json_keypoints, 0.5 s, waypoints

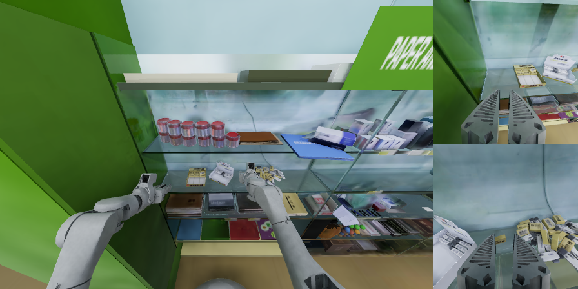R 686 -174 45, 84 -10 -53, -13 -99 -3, 50. L 527 300 98, 80 -8 -59, -10 -99 0, 25. Base. Camera 59 25 638, 87 0 -50, -1 -100 0
{"right": {"points": [585.1, -162.6, 108.6, 690.5, -139.3, 45.4, 681.4, -209.0, 43.6]}, "left": {"points": [431.1, 309.6, 168.8, 525.1, 277.5, 97.9, 529.7, 321.9, 98.0]}, "base": [0.0, 0.0, 0.000]}

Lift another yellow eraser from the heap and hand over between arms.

{"right": {"points": [584.5, -168.7, 110.4, 682.9, -132.0, 42.1, 683.2, -203.7, 41.7]}, "left": {"points": [431.0, 309.6, 168.8, 525.1, 277.6, 97.9, 529.7, 321.9, 98.1]}, "base": [-0.1, -0.1, 0.000]}
